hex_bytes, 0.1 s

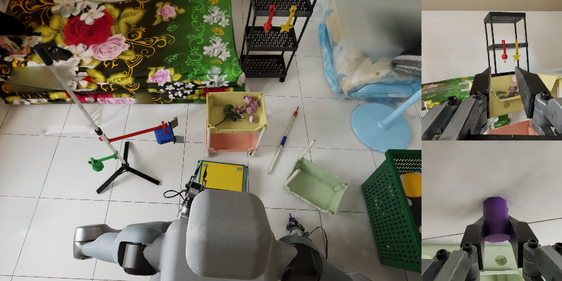R 495 1513 276, 17 78 61, -96 0 27, 24. L -8 1079 425, 32 -33 89, 95 8 -31, 25. Camera 1535, 2 89 45, 100 -2 0

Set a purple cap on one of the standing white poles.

74B7F873480B7FE7FCFFF800800800800800800BF1
